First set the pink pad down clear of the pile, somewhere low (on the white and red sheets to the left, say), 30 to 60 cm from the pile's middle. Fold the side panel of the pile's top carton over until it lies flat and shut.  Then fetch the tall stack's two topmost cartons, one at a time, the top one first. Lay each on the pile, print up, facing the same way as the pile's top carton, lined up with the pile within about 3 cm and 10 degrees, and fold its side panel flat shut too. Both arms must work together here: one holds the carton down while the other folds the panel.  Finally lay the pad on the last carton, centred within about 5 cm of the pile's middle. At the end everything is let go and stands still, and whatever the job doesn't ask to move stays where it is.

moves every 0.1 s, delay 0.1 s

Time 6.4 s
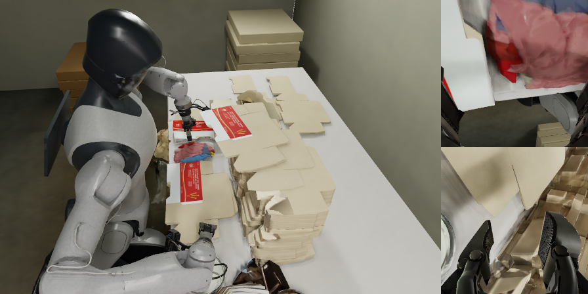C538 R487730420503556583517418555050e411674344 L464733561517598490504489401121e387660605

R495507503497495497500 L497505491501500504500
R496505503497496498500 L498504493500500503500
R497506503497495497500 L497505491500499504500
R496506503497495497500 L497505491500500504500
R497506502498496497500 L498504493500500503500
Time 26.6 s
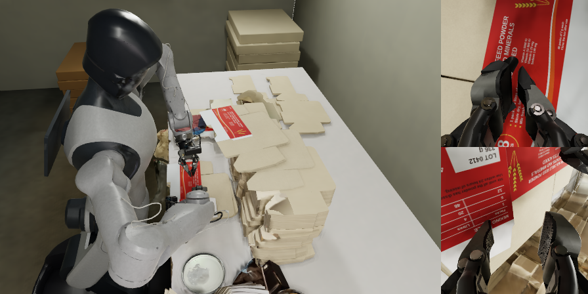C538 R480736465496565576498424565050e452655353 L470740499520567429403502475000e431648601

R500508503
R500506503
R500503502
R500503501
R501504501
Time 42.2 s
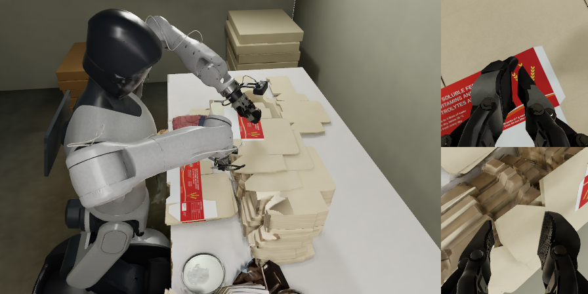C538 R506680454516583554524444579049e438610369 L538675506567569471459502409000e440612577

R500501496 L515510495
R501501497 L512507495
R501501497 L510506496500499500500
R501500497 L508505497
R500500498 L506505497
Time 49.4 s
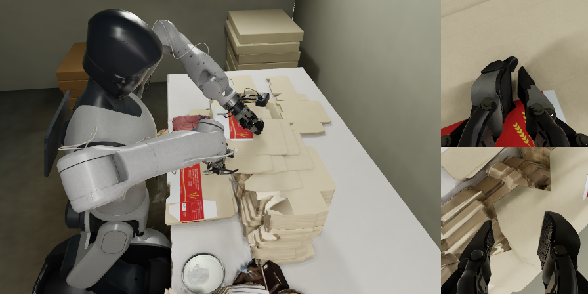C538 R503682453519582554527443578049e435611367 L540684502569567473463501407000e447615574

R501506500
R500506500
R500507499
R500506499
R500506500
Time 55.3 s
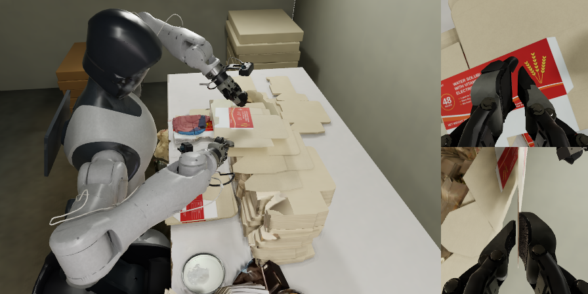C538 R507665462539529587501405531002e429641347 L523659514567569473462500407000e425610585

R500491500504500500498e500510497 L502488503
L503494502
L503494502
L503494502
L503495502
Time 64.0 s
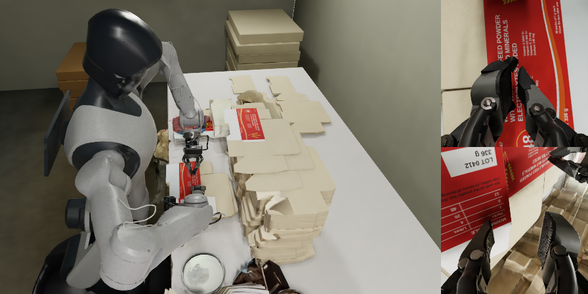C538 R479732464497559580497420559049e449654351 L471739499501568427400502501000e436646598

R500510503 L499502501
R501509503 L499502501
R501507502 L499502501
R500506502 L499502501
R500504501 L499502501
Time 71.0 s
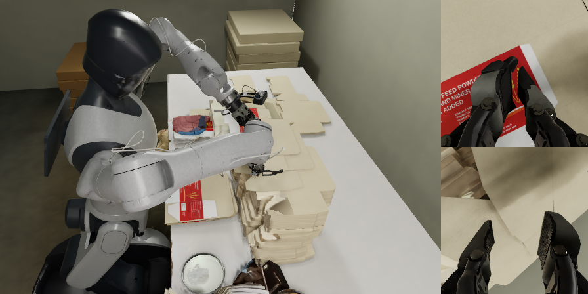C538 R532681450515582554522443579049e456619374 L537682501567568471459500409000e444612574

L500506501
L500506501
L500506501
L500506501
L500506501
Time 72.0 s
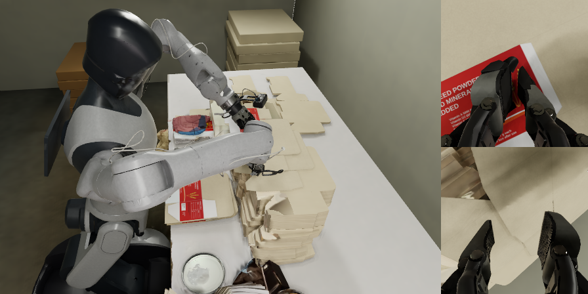C538 R532681450515582554522443579049e456619374 L537685501567568471459501409000e445614574

hold
hold
L500502501
L500502501
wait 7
R501502501
R503504501
R504505502
R504504502
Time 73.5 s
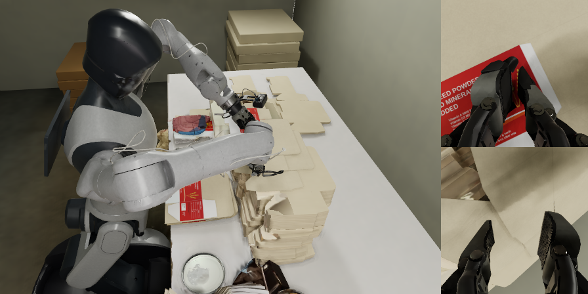C538 R533682450515582555522443579049e457619374 L537685501568568470459501409000e445614574

R502504501
R501504500
R500505500
R499506500
R499506500
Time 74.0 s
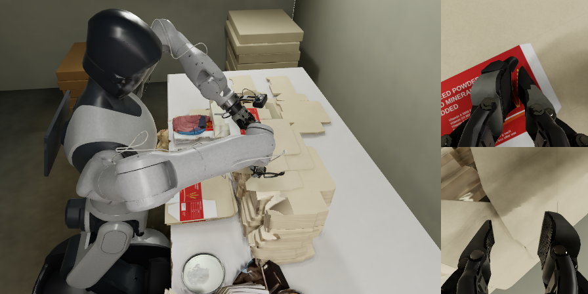C538 R534684451515582555522443579049e458619374 L537685501568568470459501409000e445614574

R500506500
R500506500
R499506500
R499506500
R500500500
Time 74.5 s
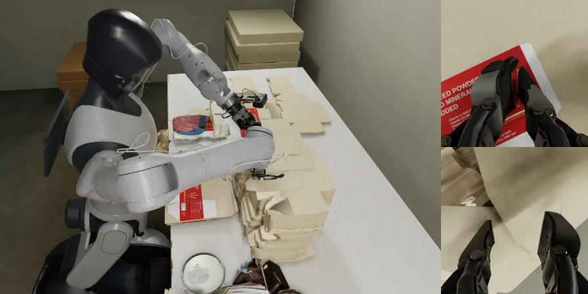C538 R534686451516582555522443579049e458620374 L537685501568568470459501409000e445614574

hold
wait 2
R500500500
R500500501
R500500506
R499500510
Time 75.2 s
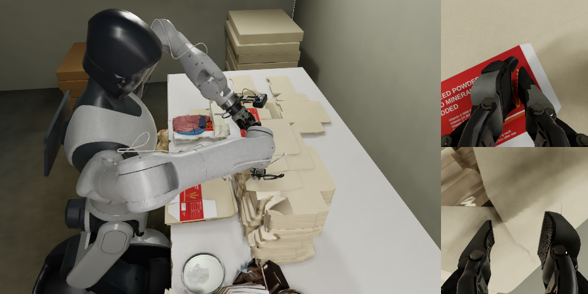C538 R534686451515582555522443579049e459620374 L537685501568568470459501409000e445614574

R499500510
R499499509
R499496506502500498500
R498492506504499496500
R496486505508498492500
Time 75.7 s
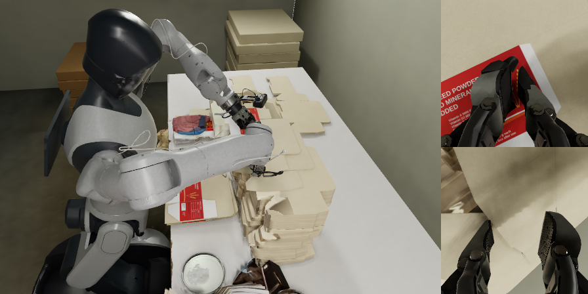C538 R534686454517582555522443579050e459620375 L537685501568567471460501409000e445614574

R496481506512497489500
R494478507514497488500
R493478508515497487500 L499501499
R492477510515497486500 L499501499
R492479510515497487500 L498502498
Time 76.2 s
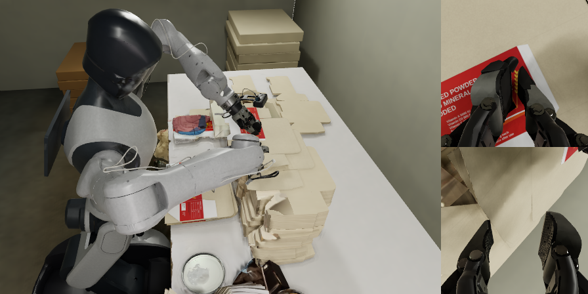C538 R534678455531565569506426567051e453626364 L538685502568567471460501408000e445614574

R493486508509498493500 L498501498
R494495504503499498500 L498501498
R495498504 L498501498
R495499503 L499501498
R496499503 L499501498
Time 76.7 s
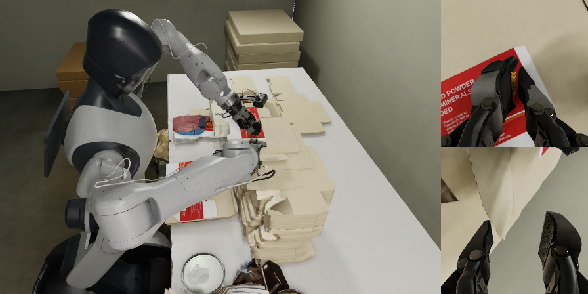C538 R534674457536555575498420560051e449630359 L538685502568567471460501408000e445614574

R496499503 L498501498
R496499503 L498501499
R496499503 L499501499
R496502497501497501500 L499501499
R497504491501496501500 L498501499
R499512493 L499501499
R503517497 L499501499
R500516508 L499501499
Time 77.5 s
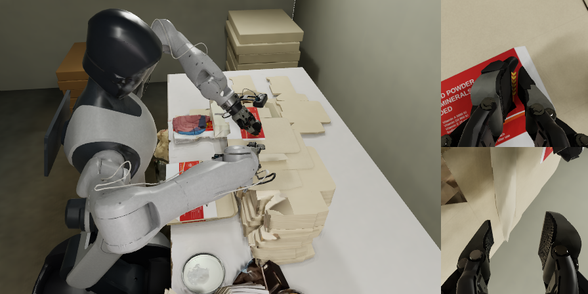C538 R532677456532555577496419559051e449631359 L537685501568567471460501408000e445614574

R499512516 L499501499
R502505518 L498491500
R505500516 L497480500
R506498508500501500460 L496471503
R503498502500501500460 L496467506
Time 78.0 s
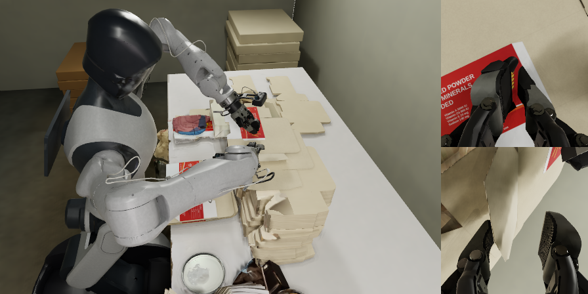C538 R533681462532555577497419559045e453630362 L536682502566569471459501409000e443612575

R502498499500500499461 L492470509
R502498500500500499479 L489473510
R502498500500501500494 L487476512
R502498499 L486478513
R502486498508500500500 L485478514
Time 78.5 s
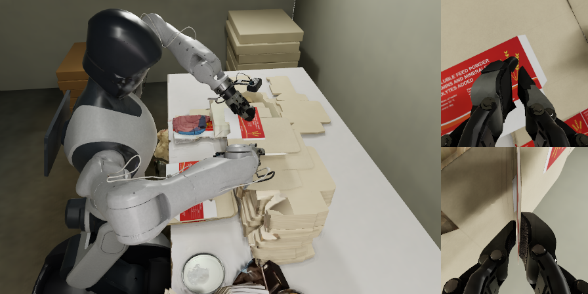C538 R533681463532555577498419559002e454630362 L530671506567569471459500409000e434609579

R502475497515500500500 L485478513
R502471496518501501498 L486476512
R501471498519501502498 L487476512
R500468500518500502498 L489473511
R500467501517500502498 L490473509
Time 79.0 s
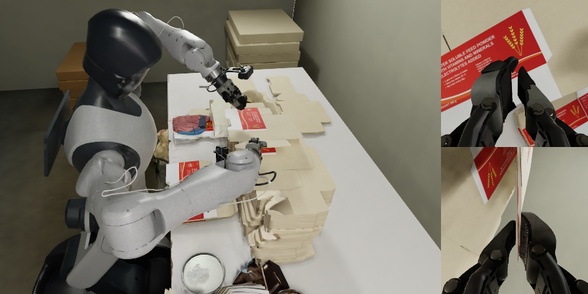C538 R534668463532533589498407536002e451635358 L522662513566569471459500409000e425609585

R501479500510500501498 L495481505
R501494499503500500498 L500489502
L501495501
L501495501
L501496501
L501496501
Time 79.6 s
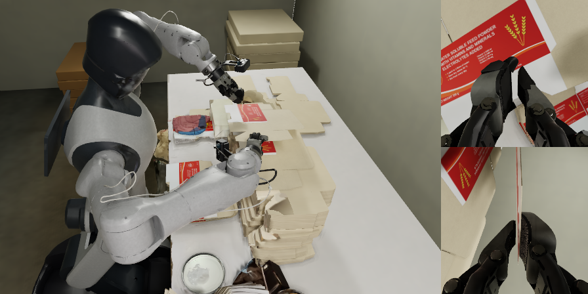C538 R534661463531523592499403525002e451638357 L520657514567568471459501409000e421609586

L501497500
L501497500
hold
hold
hold
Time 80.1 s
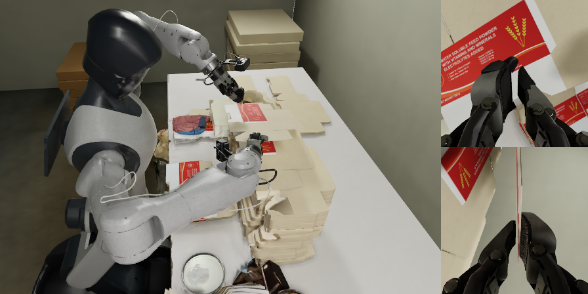C538 R534661463532523592499403524002e450638356 L520656514567568471459501409000e421610587

hold
R486504496503499498498 L492501498500506500500
R472507491505498496498 L483502496500513500500
R470510489505498497498 L481504497500513500500
R471509489505498495498 L482504498500512500500
R469512488504497493498 L481504497500512501500
R467514488504496493498 L481503497500512501500
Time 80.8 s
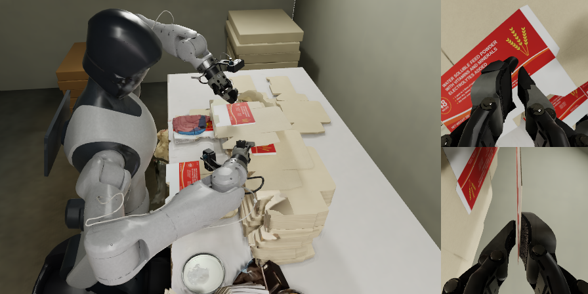C538 R521665460529514595489402518002e441647349 L513656512560567458442501419000e417614591

R478508492503497496498 L488503498500508500500
R478509492503497496498 L488503498500508500500
R472512490502496493498 L483504497501512501500
R467516488503496493498 L481503497501513501500
R479508492503498495498 L488502498500508500500
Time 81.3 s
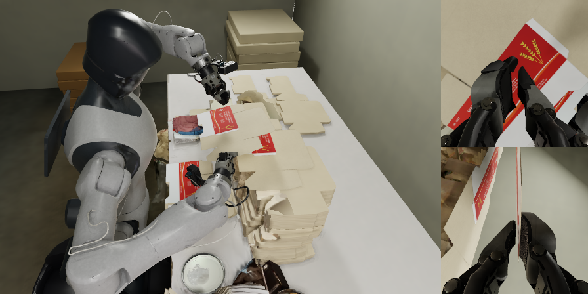C538 R508671455524508597476404513002e430661345 L505657511551568447427501432000e414619595

R479509492502498496498 L488502497500508500500
R473514490501496494498 L484503496500512500500
R469516488503496494498 L481503496500513500500
R480510492503498496498 L488504498500508501500
R480511492502498497498 L487503498500508501500
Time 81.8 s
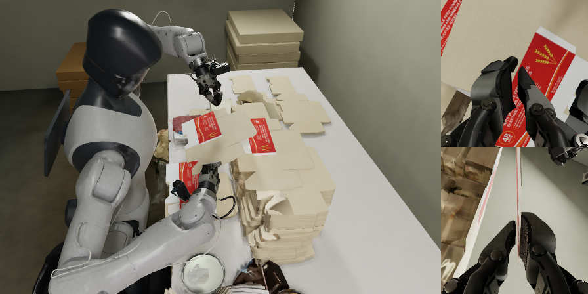C538 R495677451518503598466406509002e416676345 L498658509541568439416502446000e413622598

R474515490500497497498 L484503497500511501500
R470518488501498497498 L482503497500513500500
R481511492 L488503498500508500500
R482513492 L489504498500508501500
R477518490500500500498 L483506496500512501500
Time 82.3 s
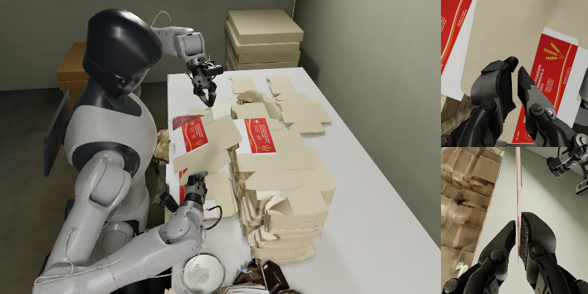C538 R484683447515501599461408507002e402685349 L491659508529568433408502462000e412625599

R473522487500500501498 L482506496500513501500
R483514491 L488504498500508500500
R487517491499502504498 L488510497500508500500
R484524489497504505498 L483516495500511501500
R482529486497505507498 L480520494500513501500
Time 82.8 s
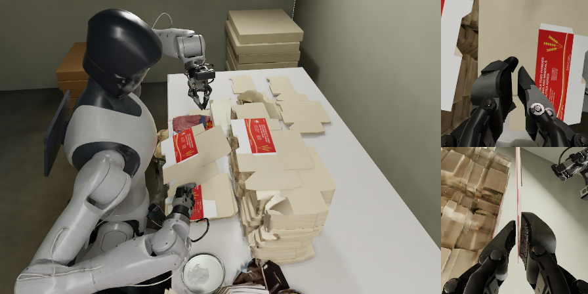C538 R474693441516503599463408509002e388688354 L484662506516568429402503480000e412627600

R488519490499503505498 L487515497500508501500
R494520491499504506498 L489522497500506501500
R497526489498505509498 L488530495500507501500
R497531487498505511498 L485538494500508502500
R498523491499504509498 L488528495500506502500
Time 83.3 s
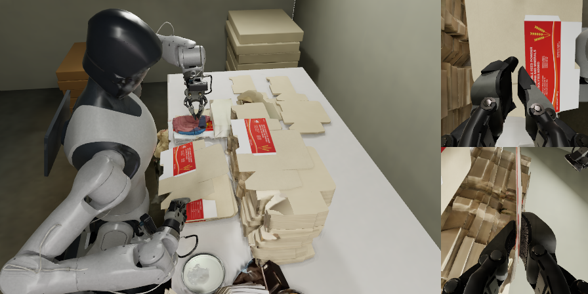C538 R470705436523509597475404515002e378687359 L478673504506569428400503495000e414630601

R501521493499504509498 L491529496500504502500
R504524493499504510498 L494533496e506515504
R505527492499505511498 L492539496500502502500e507516504
R503519495499503508498 L493528496
R501518498498501503498 L494529496
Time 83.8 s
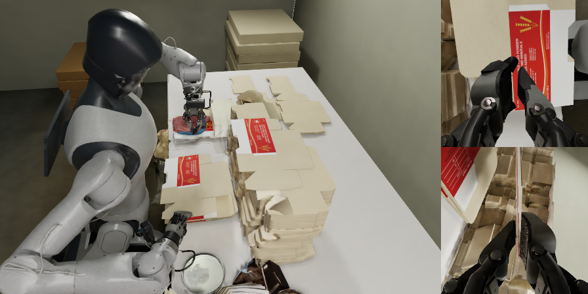C538 R471717431528514595491402517002e377685360 L475688503502569428400502500000e417635603

R501520500496500500498 L496534496
R501522500496500500498 L493539496
R501515501 L494529497
R501516501494500500498 L493529497
R501519501490500499498 L495534497
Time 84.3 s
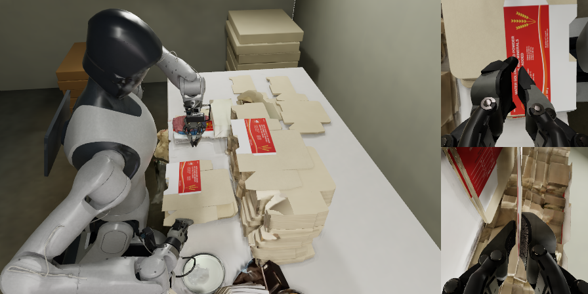C538 R472726430529521593493403524002e378685359 L474703501502569428400503500000e420639603

R500519501489500499498 L493540496
R499513502492500500498 L493529497
R499512504492500500498 L493529498
R499515504490500499498 L495534498
R499516505489500499498 L493540498
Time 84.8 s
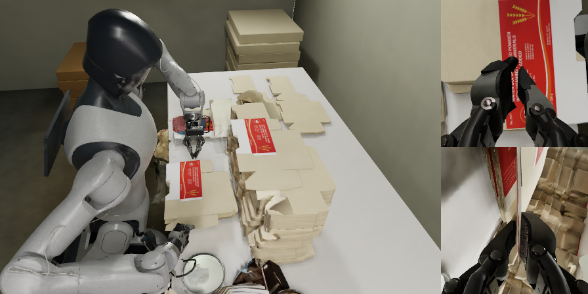C538 R472734430530537588492409541002e379684358 L473718500502569428400503500000e425642602

R498511505492500500498 L494529498
R498504504497500500540e505491494 L493529499
R498501502500500500540e505491494 L494533499
R498501501500499500540 L492529500
R500500501500499500521 L494518500
